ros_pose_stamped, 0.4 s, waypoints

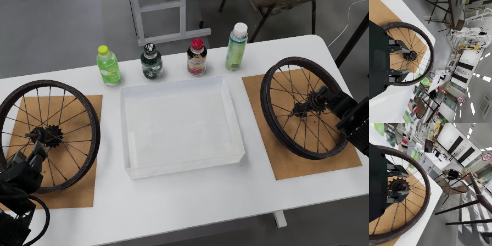R 566 -398 154, 81 -1 -59, -41 -73 -55, 41. L 479 380 186, 90 1 -44, 18 -92 35, 51. Camera 142 49 892, 46 -6 -88, -12 -99 0
right_pose: {position: {x: 0.5665, y: -0.3983, z: 0.1537}, orientation: {x: -0.827, y: 0.331, z: -0.424, w: 0.165}}
right_gripper: {position: 0.0409}
left_pose: {position: {x: 0.4792, y: 0.3797, z: 0.1861}, orientation: {x: 0.830, y: 0.174, z: 0.520, w: 0.102}}
left_gripper: {position: 0.0508}

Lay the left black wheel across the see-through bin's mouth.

right_pose: {position: {x: 0.5197, y: -0.4046, z: 0.2127}, orientation: {x: -0.831, y: 0.331, z: -0.421, w: 0.149}}
right_gripper: {position: 0.0399}
left_pose: {position: {x: 0.4790, y: 0.3937, z: 0.1808}, orientation: {x: 0.828, y: 0.173, z: 0.529, w: 0.075}}
left_gripper: {position: 0.0499}
